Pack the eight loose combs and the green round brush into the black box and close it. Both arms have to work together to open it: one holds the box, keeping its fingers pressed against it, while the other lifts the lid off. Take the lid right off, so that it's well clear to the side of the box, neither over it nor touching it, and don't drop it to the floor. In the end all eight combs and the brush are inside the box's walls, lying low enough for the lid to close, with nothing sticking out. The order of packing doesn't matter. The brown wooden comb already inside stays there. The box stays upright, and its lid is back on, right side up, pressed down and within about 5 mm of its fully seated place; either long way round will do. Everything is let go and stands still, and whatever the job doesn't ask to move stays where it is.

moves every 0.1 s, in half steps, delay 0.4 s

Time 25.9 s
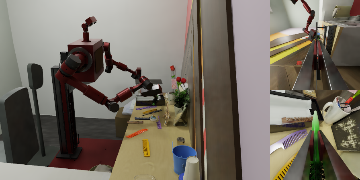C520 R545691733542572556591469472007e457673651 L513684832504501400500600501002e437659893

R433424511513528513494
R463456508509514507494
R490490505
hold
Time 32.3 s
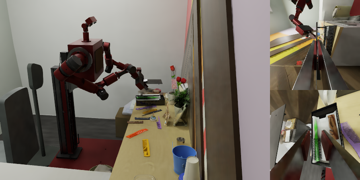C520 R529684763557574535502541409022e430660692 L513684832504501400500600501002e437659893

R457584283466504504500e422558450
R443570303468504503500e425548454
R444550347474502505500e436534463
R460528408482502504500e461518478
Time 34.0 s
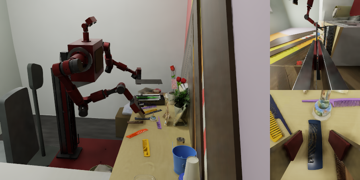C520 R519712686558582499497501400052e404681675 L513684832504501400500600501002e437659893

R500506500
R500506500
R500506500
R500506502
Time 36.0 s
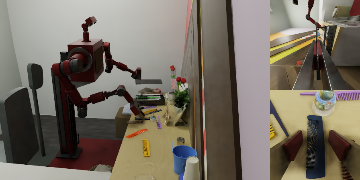C520 R519717686558581499497501400052e403682673 L513684832504501400500600501002e437659893

R500502500500500500488
hold
R500470498
R500440500
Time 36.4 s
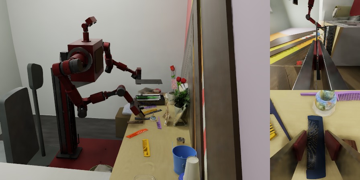C520 R519717686559581500498501400035e404682673 L513684832504501400500600501002e437659893

R507430531
R512430559
R508458539
R503488510
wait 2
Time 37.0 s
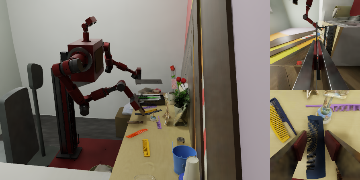C520 R519706690558582499497501400035e406679677 L513684832504501400500600501002e437659893

hold
R503500510e504498502
R516494539504498500490e517494504
R532488575510494497490e535490506
R542480608514492497490e547484509
R542476630514492497490e560476514
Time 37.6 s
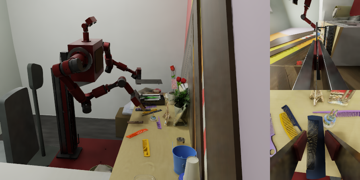C520 R520703694558581499498501400035e409677681 L513684832504501400500600501002e437659893

R539472645514492497490e566470515
R532474649514490499490e570464517
R523478646512490499490e572458517
R516486633508494501490e570452517
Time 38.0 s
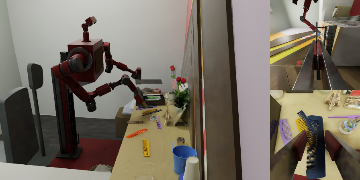C520 R527700712559580508501509400035e417674683 L513684832504501400500600501002e437659893

R510492614e564448519
R506500592500500502490e556448518
R503506570e550450515
R505508550498502500490e539456512
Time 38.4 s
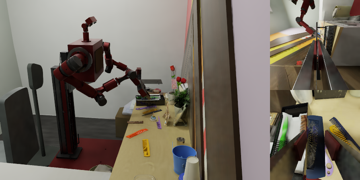C520 R532696740559579519506518402035e430667685 L513684832504501400500600501002e437659893

R505510530496506500490e532460513
R504508518e521470510
R505504508498502500490e513482505
Re506492503
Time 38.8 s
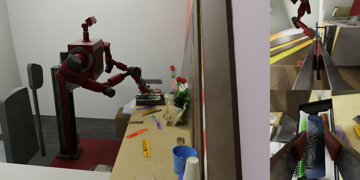C520 R534697762557580520506520402035e443656689 L513684832504501400500600501002e437659893

hold
hold
hold
hold
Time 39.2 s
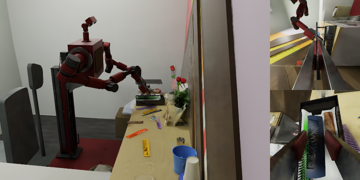C520 R535699766557580517503518402035e447650691 L513684832504501400500600501002e437659893

R500518500e500502498
R502552500e496508496
R502558498e496508498
R500528498e498504498
R498504500
hold
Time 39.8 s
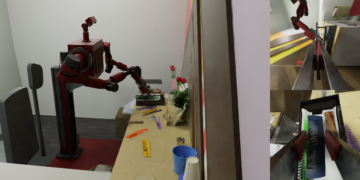C520 R535702766558580517503519402035e447650691 L513684832504501400500600501002e437659893

hold
hold
hold
R502502500500500500514
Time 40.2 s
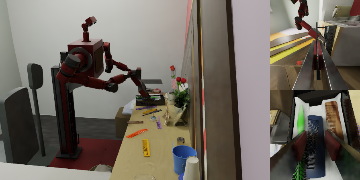C520 R534708766557580517503518402035e447651691 L513684832504501400500600501002e437659893

R500502500500500500506
hold
hold
hold
hold
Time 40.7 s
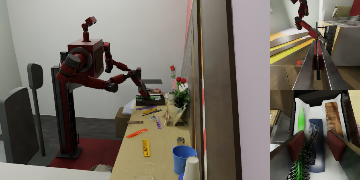C520 R535708766557580517503518402043e447651691 L513684832504501400500600501002e437659893

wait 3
R500462500
R500426500
R474420485
R448426467
R438432462
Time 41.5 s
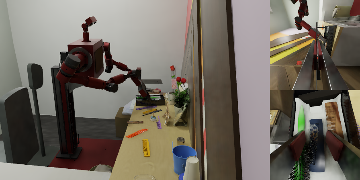C520 R534708766557580517503518402041e447651691 L513684832504501400500600501002e437659893

R437432460
R438432462
R440432462
R466460479
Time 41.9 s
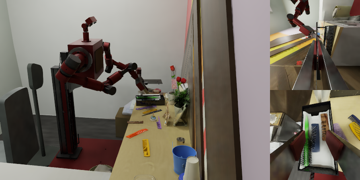C520 R527689761557580517503519402041e442656690 L513684832504501400500600501002e437659893

R492492497
hold
hold
R504510485502500502500e497510492
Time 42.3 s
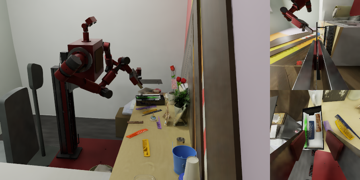C520 R515675753557580517503519402041e436661690 L513684832504501400500600501002e437659893

R513536448504500504500e483536474
R519568397505500506500e464564449
R518598345501502506500e440584430
R501618299496506502500e415594414
R476622271490506501500e391592403
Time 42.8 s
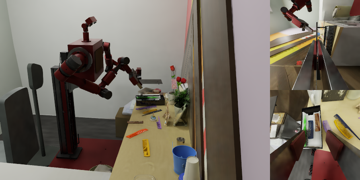C520 R515677750557580518503519402041e434664687 L513684832504501400500600501002e437659893

R451610264482506498500e379576402
R435584282476504497500e380556410
R435556326476502499500e400534430
R455530396486502499500e437516456
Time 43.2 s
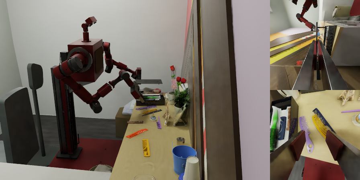C520 R517697714555582516502518402041e420680673 L513684832504501400500600501002e437659893

R482512462e474506483
R497502494
hold
hold
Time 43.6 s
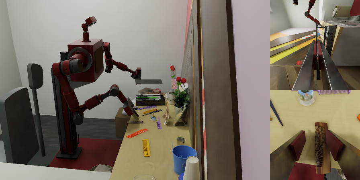C520 R505713673557582501499502400041e399691656 L513684832504501400500600501002e437659893

hold
R500502500500500500511
R500506500500500500511
hold
R500504500
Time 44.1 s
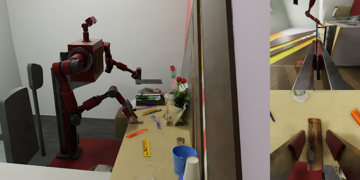C520 R504713670557582501499501400041e396691654 L513684832504501400500600501002e437659893

R500506500
hold
R500504500
R500506502
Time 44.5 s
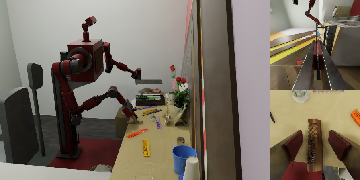C520 R504713670558582501499501400052e396691654 L513684832504501400500600501002e437659893

hold
R500504500
R500506500
R500506500
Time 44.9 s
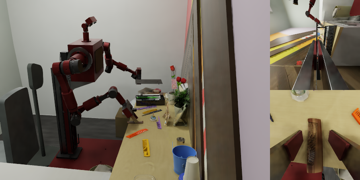C520 R505714670558582501499501400052e396692654 L513684832504501400500600501002e437659893

R500506500
R498508500
R498508500
R500506500
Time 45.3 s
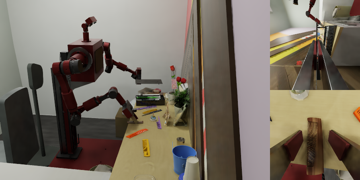C520 R505715670558582501499501400052e395692654 L513684832504501400500600501002e437659893

R500506500
R500508500
R500508500
R500500500
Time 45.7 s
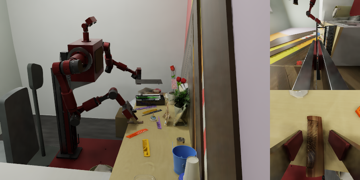C520 R504716670558582501499501400052e395692653 L513684832504501400500600501002e437659893

R500500500500500500500
R502494498
hold
hold
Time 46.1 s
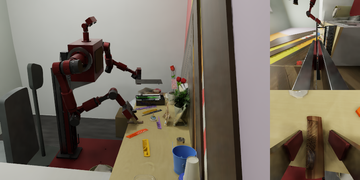C520 R505717670558581500499501400052e394692653 L513684832504501400500600501002e437659893

hold
R500502500500500500470
R500506500500500500470
R500506500500500500488
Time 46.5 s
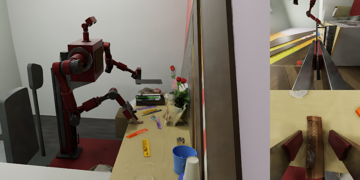C520 R505717670558581500499501400052e394692653 L513684832504501400500600501002e437659893

R500502500500500500488
R500500500500500500488
hold
R500468500
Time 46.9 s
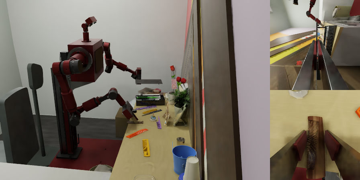C520 R505717670558581500499501400035e394692653 L513684832504501400500600501002e437659893

R500434500
R502456502
R502490502
hold
hold
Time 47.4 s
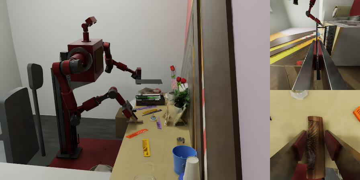C520 R504713670558582500500501400035e395692654 L513684832504501400500600501002e437659893

hold
R502500504e504500502
R516500520504500500490e517498508
R533502545508500501490e532494517
R547500567510500501490e549488525
R559496586512500501490e559484530
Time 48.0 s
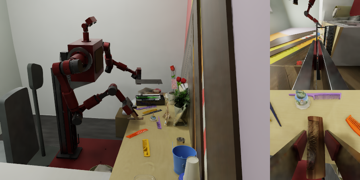C520 R505709670559581501499501400035e399691656 L513684832504501400500600501002e437659893

R565490604514500501490e570478535
R567484620514498501490e575470540
R566478630514498501490e579462544
R561472638512496501490e581456546
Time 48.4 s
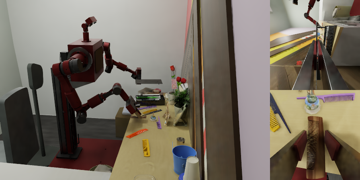C520 R513710681557582505499507400035e406689660 L513684832504501400500600501002e437659893

R551468643510496501490e579448546
R543466642508496501490e574442549
R533466637504494500490e567436547
R522466628e559436544
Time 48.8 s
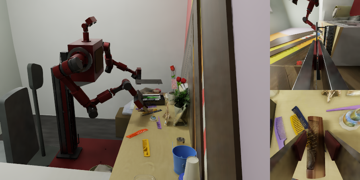C520 R525707704557581513499517401035e420683667 L513684832504501400500600501002e437659893

R512470615e551434543
R507474600e540436540
R501478584498496498490e532440537
R497484569496498496490e525446532
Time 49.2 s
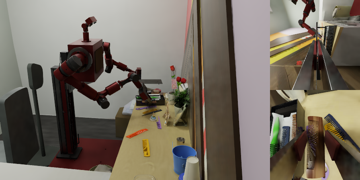C520 R535700738555581520502523403035e437670678 L513684832504501400500600501002e437659893

R498488553496500496490e521452526
R498492538496500496490e514462523
R497494526496500498490e508472517
R497496514e505482510
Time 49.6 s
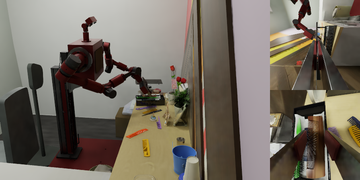C520 R536696758556581520503522402035e446657687 L513684832504501400500600501002e437659893

R500498504e502494502
hold
hold
hold
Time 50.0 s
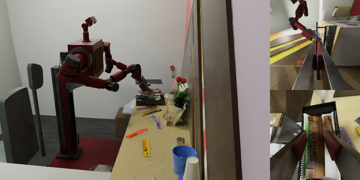C520 R535695765557580517503519402035e448649691 L513684832504501400500600501002e437659893

hold
R500526502e496504500
R500576500e492512497
R500584498e491514495
R500542496e496506498
R498508498
hold
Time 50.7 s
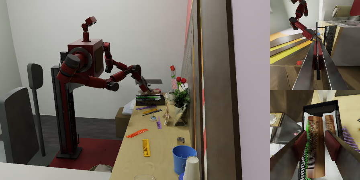C520 R535696766557580518504519402035e448649691 L513684832504501400500600501002e437659893

hold
hold
R502500500500500498514
R500500500500500500506
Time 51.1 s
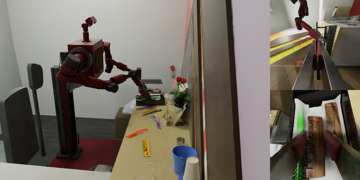C520 R535708766557581517503519402035e447651691 L513684832504501400500600501002e437659893

hold
hold
hold
hold
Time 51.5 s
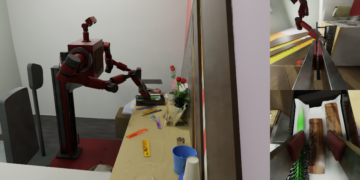C520 R535708766557580517504519402043e447651691 L513684832504501400500600501002e437659893

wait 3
R500464500
R500428500
R495420470496486496500
R489424437494470497500
R486430425494468499500
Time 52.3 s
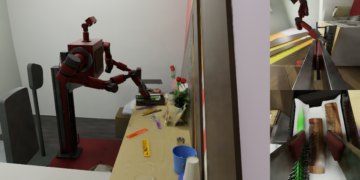C520 R535706765557581517503519402041e447652690 L513684832504501400500600501002e437659893

R486430423494468497500
R488428425494468497500
R488428425492470497500
R488426425494468497500
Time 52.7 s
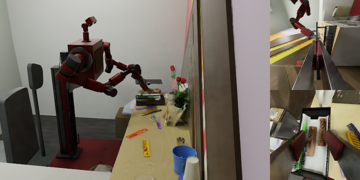C520 R534691759556580522516515402041e446657687 L513684832504501400500600501002e437659893

R488426425494468497500
R488426425492468497500
R488426427492466497500
R496458458496482498500
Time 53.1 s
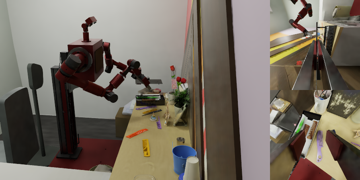C520 R530673741550581531543508410041e451663676 L513684832504501400500600501002e437659893

R501490488
hold
hold
hold
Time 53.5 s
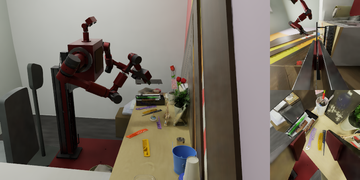C520 R528658726544581538563502423041e461661667 L513684832504501400500600501002e437659893

R504514485502500502500e495512488
R514554438507498507500e481544458
R519608375511494511500e459580416
R509648320511496509500e429608381
R486670274509500505500e396614356
R455668245502500500500e367604345
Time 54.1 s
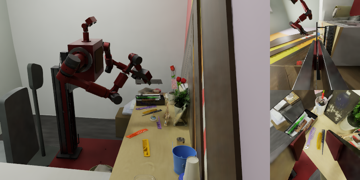C520 R528658724543582539564503423041e461661666 L513684832504501400500600501002e437659893

R429648242493502495500e351580349
R415612268487500493500e355550364
R420574317485498494500e382526394
R446540389490500497500e425510436
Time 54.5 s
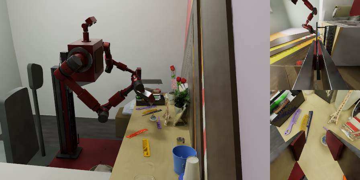C520 R528691681537580547567512427041e443683638 L513684832504501400500600501002e437659893

R477514458e471502475
R495502492
hold
hold
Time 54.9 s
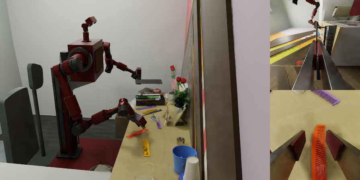C520 R513712637541582541568502426041e417694613 L513684832504501400500600501002e437659893

hold
R502502500500500498511
R502506500500500498511
R500504500
R500504500
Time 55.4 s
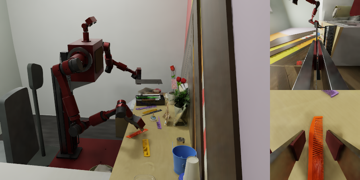C520 R511713634541582540568502426041e414694610 L513684832504501400500600501002e437659893

R500506500
hold
R500504500
R500506498
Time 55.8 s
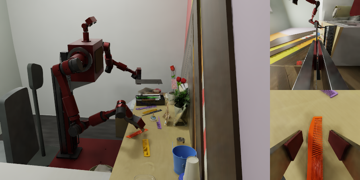C520 R511713634542582540568501426051e413694610 L513684832504501400500600501002e437659893

R500504500
R500504500
R500506500
R500506500
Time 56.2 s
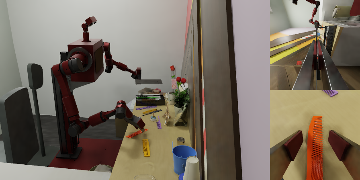C520 R511714634542582540568501426051e413694610 L513684832504501400500600501002e437659893

R500506500
R500508500
R500508500
R500508500
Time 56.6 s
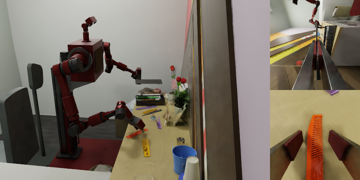C520 R511715634542581540568501426051e412695611 L513684832504501400500600501002e437659893

R502506500
R500506500
R500506500
R500500500
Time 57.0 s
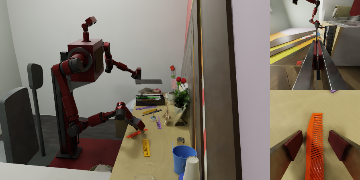C520 R511716634542581540568501426051e412695611 L513684832504501400500600501002e437659893

R500500500
hold
R500500500
R498498498
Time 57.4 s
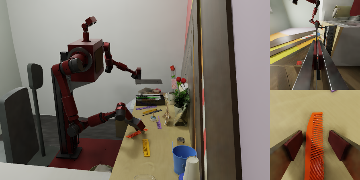C520 R512717634543581540568501426051e411695611 L513684832504501400500600501002e437659893

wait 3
R500502500500500500470
R500504500500500500470
R500502500500500500487
R500500500500500500487
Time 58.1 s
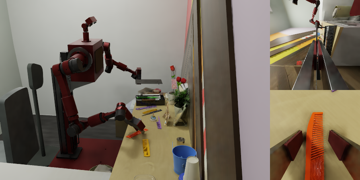C520 R511717634543581540568501426051e411695611 L513684832504501400500600501002e437659893

R502500500500500500487
hold
R500470500
R500440500
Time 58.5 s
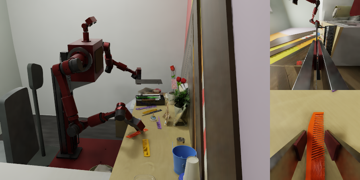C520 R511717634542581540568501426035e412695611 L513684832504501400500600501002e437659893

R509430529504514502490
R514430557508530503490
R515430569508532503490
R517430569508532503490
R510460541506518499490
R503490512
